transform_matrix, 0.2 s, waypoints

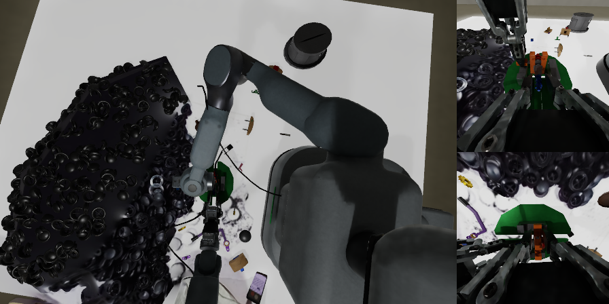R 343 -59 187, -2 0 -100, 16 -99 0, 22. L 300 -18 185, 11 -86 -50, -99 -13 2, 26. Camera 246 -89 1187, 2 -12 -99, -99 -16 0
right matrix: 0.988 0.155 -0.024 0.343 0.155 -0.988 0.000 -0.059 -0.024 -0.004 -1.000 0.187; gripper: 0.022
left matrix: 0.080 -0.991 0.105 0.300 -0.490 -0.131 -0.862 -0.018 0.868 0.018 -0.496 0.185; gripper: 0.026

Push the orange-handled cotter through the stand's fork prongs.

right matrix: 0.988 0.155 -0.025 0.343 0.155 -0.988 0.000 -0.059 -0.025 -0.004 -1.000 0.187
left matrix: 0.080 -0.992 0.103 0.301 -0.490 -0.129 -0.862 -0.028 0.868 0.018 -0.496 0.181
